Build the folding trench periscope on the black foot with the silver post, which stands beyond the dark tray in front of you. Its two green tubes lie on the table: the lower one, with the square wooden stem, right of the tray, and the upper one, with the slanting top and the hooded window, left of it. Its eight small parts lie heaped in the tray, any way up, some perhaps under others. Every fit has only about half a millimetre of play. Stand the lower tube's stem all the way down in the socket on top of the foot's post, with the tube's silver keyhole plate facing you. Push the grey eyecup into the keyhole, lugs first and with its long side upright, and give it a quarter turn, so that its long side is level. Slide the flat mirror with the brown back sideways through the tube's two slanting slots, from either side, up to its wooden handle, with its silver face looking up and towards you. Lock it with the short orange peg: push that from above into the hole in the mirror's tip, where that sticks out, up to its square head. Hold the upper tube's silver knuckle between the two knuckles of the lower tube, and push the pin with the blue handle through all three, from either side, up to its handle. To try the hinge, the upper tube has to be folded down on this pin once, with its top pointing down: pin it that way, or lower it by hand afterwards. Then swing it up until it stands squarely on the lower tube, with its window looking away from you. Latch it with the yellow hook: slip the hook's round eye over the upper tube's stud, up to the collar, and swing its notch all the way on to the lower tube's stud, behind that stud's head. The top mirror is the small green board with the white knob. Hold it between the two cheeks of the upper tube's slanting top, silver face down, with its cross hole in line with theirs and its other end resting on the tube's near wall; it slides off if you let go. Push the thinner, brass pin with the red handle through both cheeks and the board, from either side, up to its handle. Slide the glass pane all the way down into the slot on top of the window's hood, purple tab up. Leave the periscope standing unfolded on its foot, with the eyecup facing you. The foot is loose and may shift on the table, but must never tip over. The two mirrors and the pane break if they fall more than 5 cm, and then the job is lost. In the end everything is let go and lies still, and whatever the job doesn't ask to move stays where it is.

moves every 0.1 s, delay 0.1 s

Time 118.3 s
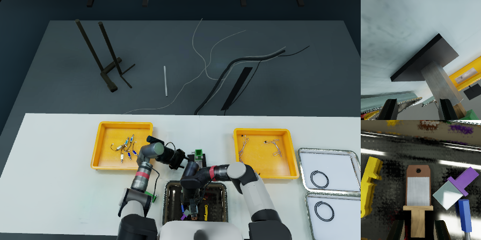C563 R512825280507589455401502488029e559731298 L504813337569572495550456575044e447753278

R501503499500500499471
R501502499500500500471
R501501500500500500483
R502501500500500500486
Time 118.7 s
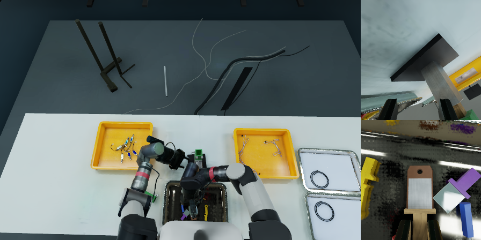C563 R512826280508589455401502488015e559731298 L504813337569572495550456575044e447753278

R502501500500500499486
R502501500500500499486
hold
hold
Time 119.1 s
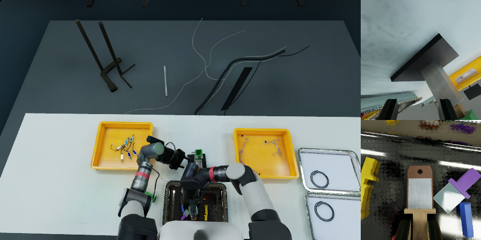C563 R512826280508589455401503488015e560730299 L504813337569572495550456575044e447753278

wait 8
R503485501501501500490 L500487502495494496500
R504469503501502500490 L500474503490488492500
R519466522508511505490 L499462505483480485500
R534471537514520509490 L500457504476474479500
R546479545516527511490 L501458504475476478500
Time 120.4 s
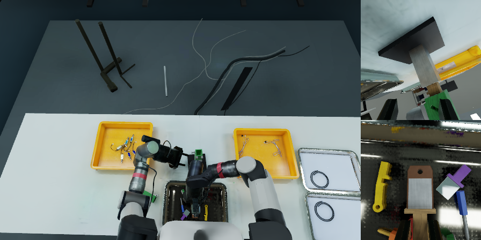C563 R517816285499592462400499500015e572723302 L505801338581559499525467591044e446754276

R543483542516530514490 L502461503476480479500
R543487541515533517490 L507468504481486484500
R541488540514533519490 L511475503487491488500
R537487544512533521490 L514488502494496493500e500501499
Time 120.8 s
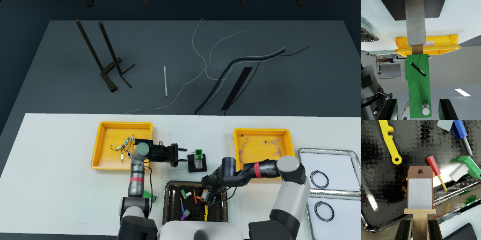C563 R534810303467594492413473540015e606712297 L506786340592538506495496600044e447756272

R533486546510533524490 L513500501e497499501
R528486552508531526490 L507505499
R525487554507529526490 L502502499
R517485557506525524490e499497502
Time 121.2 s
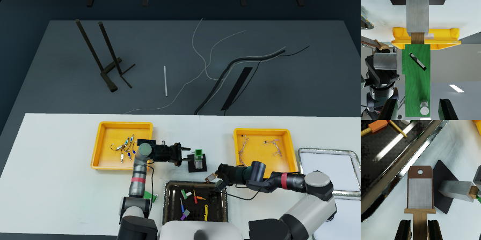C563 R546804323440576526454441566015e624710283 L510784340594534507493499600044e447756272

R511486554503520523490
R498487547503513516490
R488490534503507510490e489512508 Le492498501
R483494517501504506490e494513501 Le491497501
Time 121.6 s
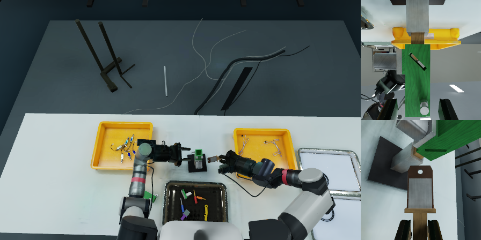C563 R549799343431556546491430571015e621711286 L511784340594534507492499600044e446756272

R484497505 L499503499
R489499499
R495498500
R499499501
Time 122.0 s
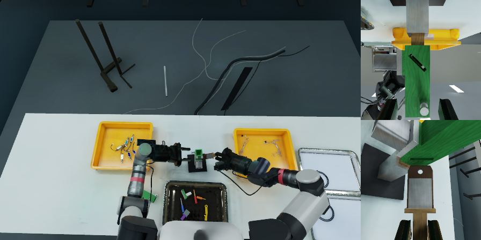C563 R544798345430553548495429570015e620714286 L510785340594534507493499600044e445756272

R499499502
R499499502
R498498501
R499499501
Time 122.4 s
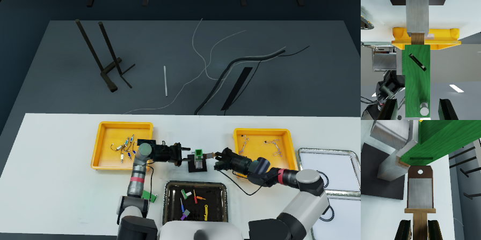C563 R544798345430553548495429570015e619714286 L510785340594534507493499600044e445756272

R499499501
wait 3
L501501500
L503502499499500501500
L511505500
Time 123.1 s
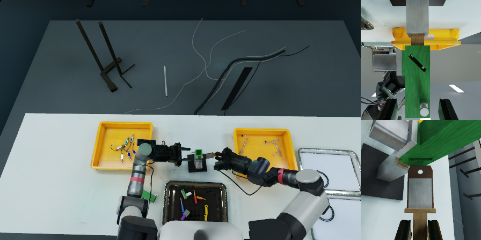C563 R544798346430553548495429570015e619714286 L511785340594535507492500600044e445756272

L518506501
L520505501
L519505501
L514504501
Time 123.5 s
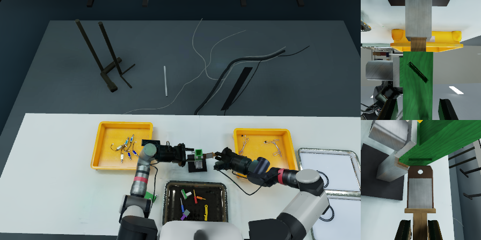C563 R544798346430553548495429570015e619714286 L516788341593535507492500600044e447756273

L510502500e498498503
L505500500500500500460e495498502
L501501500500500500460
L500500500500500500465
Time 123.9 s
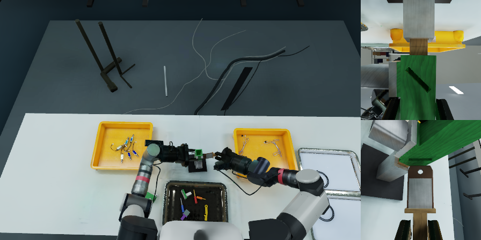C563 R544798346430553548495429570015e619714286 L520788341594535507492500600036e448756274

L500500500500500500465
L500500500500500500465
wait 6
R496500499
R492500499
R493500498
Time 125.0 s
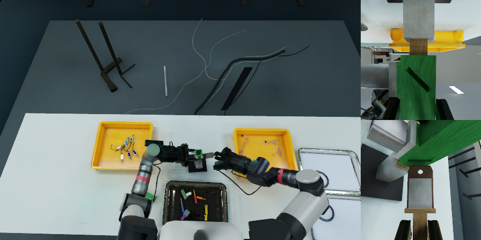C563 R542798346430553548495429570015e619715286 L520788341594534507492500600036e448756274

R496501498
R496501499
R497502500
R498502501
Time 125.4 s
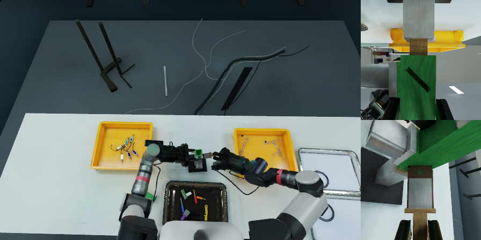C563 R541798346430553548495429570015e619716285 L520788341594534507492500600036e448756274

R498501501
R500502501
R501500499501501498490
R501499498501503496490
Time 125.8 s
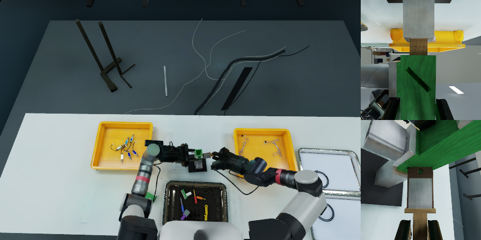C563 R540798346430553549495429570015e619717285 L520788341594535507492500600036e448756274

R498496496500504498490
R501498496499505497490
R502498496499505495490
R502497496500506494490
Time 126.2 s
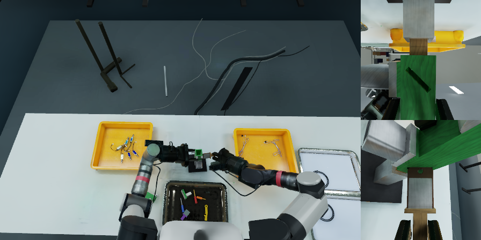C563 R540797345437557553495429570015e619715286 L520788341594535507492500600036e448756274

R502496495501506493490
R500497496500504495490
R499498497500503496490e499498502
R497499497e502504497
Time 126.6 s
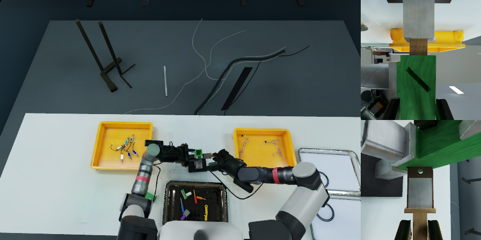C563 R540796344445560558494429570015e616708291 L520788341594535507492500600036e448756274

R497500498
R495500498
R492499498
R490499498
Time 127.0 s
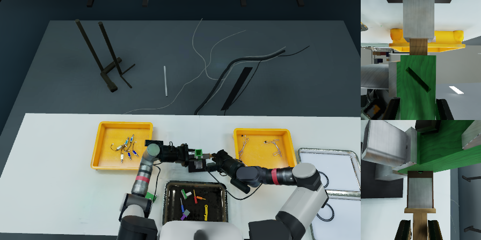C563 R539796343447561558495429570015e616710291 L520788341594535507492500600036e448756274

R489499498e499508498
R489500499500498502490e501511495
R490501499499498504490
R491501499
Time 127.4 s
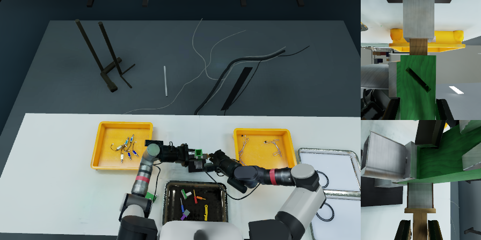C563 R535796343444560557495429570016e615712291 L520788341594535507492500600036e448756274

R492500499
R495499499500501499490
R497499499500502497490
R498499498500502497490
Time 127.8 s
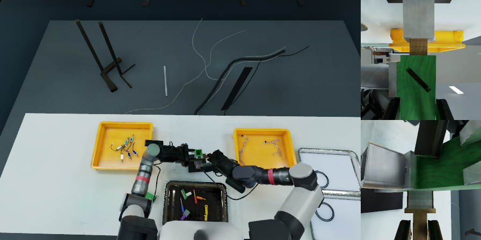C563 R533796343445561558495429570016e614713291 L520788341594535507492500600036e448756274

R499499498501503497490e499502500
R499500499500501499490e502506496
R498501500499499502490
R495500500500498502490
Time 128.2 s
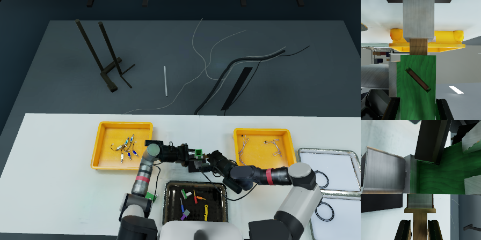C563 R532796343448562559495429570015e613713292 L520788341594535507492500600036e448756274

R493500499
R491500499
R490500499
R493500499
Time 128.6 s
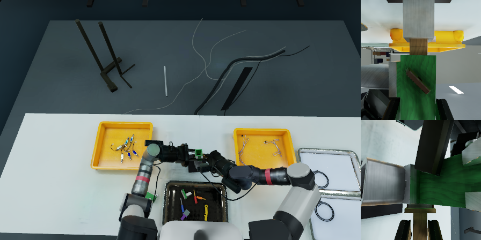C563 R530796343447561558495429570015e612714292 L520788341594535507492500600036e448756274

R496500499
R497500499
R496500499
R497500499
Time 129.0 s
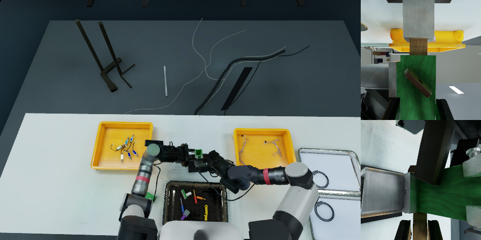C563 R528796342447561559495429570016e611715293 L520788341594535507492500600036e448756274

R497500499
R497500499
R497500499
R497500499
R497500499
R497500499
R497500499e502503498
R497500499 L500500500500500500514
R498500499 L501500500500500500509
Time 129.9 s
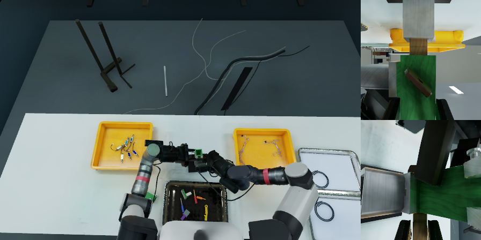C563 R528796343447561559495428570015e611715293 L519788341594535507492500600036e448756274

R498500499 L501500500500500500508
R498500499
L494497500
L488495499
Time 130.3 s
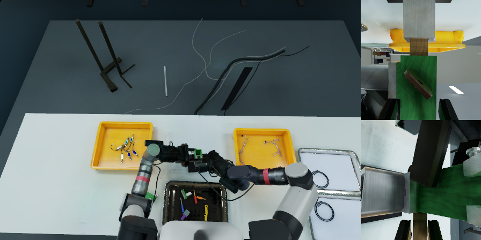C563 R528796343447561559495429570015e611716293 L519788341594535507492500600044e447756273

L485495498
L486497497500500501500
L487500492500500503500e485500492
L488502488501500504500e484501489
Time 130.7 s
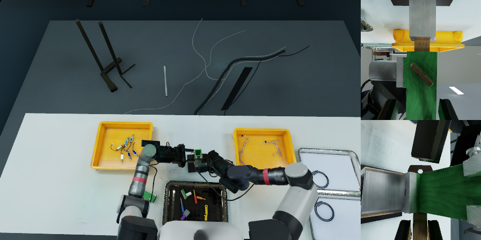C563 R528796342447561558495429570015e611716293 L515787339593536507492500600044e444756271

L486510472502502510500
L482515461502503515500
L480521450502505522500
L480524444503506527500
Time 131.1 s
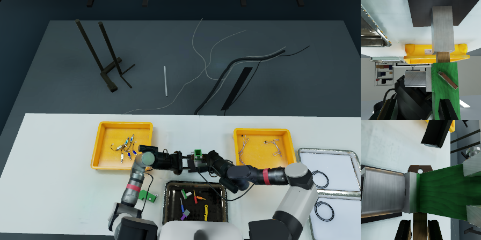C563 R528796342447561558495429570015e611716293 L508792327586551505495497600044e436757262

L484524441503507528500
L486524441502508529500
L497524442501509529480
L507524444501509528480e515508491
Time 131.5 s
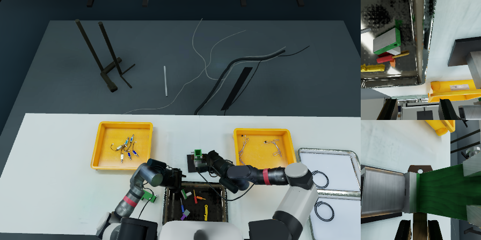C563 R527796342447561558495429570015e611716293 L502802304558582501506494600040e429756252

L529517463501509523488e538515511
L547510483500508519500
L545510498501506513500
L535513499500504508500
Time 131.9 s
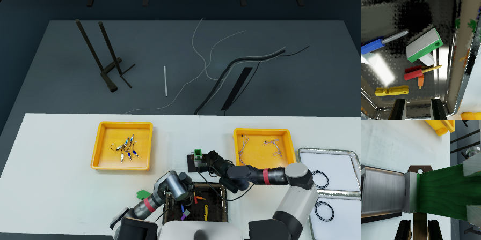C563 R527796342447561558495429570015e611716293 L513810291528596497518498598024e442760256

L517515499500502505500e513497519
L508513500e499496515
L499509502
L499503500
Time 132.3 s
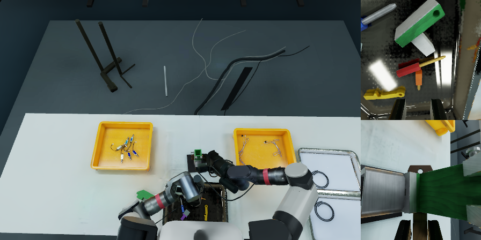C563 R527796342447561558495429570016e611716293 L520815291523597496521499598024e449760263

hold
hold
L498506501498500494494
L497511501497500488494
L495516501497499489500
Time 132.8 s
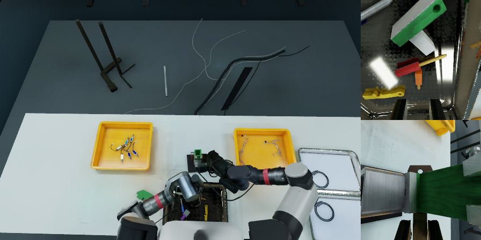C563 R527796342446561558495429570016e611716293 L521816291529596495522499598021e447760262

L499517500497499490500
L502517499498499495500
L503517499
L505511499
